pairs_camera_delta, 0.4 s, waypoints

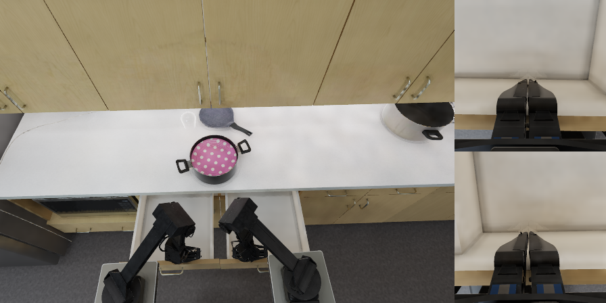R 96 472 1177, -1 34 94, 100 -2 2, 0. L -188 476 1172, 0 33 94, 100 -5 2, 0. Camera 1179, -1 -54 -84

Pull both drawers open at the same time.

R: position x=+2 y=+10 z=-6 rotation rx=-1.0 ry=+0.0 rz=-1.0 | L: position x=-2 y=+10 z=-6 rotation rx=-1.1 ry=-0.3 rz=+0.8
